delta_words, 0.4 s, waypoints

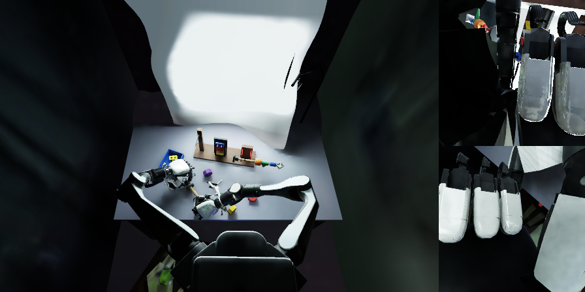R -91 1218 396, -16 97 21, 77 -1 64, 44, tips 42 111 74, 46 40 80, 22 79 11, 36 77 -2, 48 77 -19. L -171 1223 499, 47 77 -43, 71 -3 71, 25, tips 21 -98 80, 21 -47 81, 16 -73 18, 32 -72 8, 49 -71 -4. Camera 1248, 0 86 51, 100 0 0

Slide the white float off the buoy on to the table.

R right 35 up 10 near 9 tipnear 1 close 18t500500500 L right 0 tipaway 0 close 15t499500500
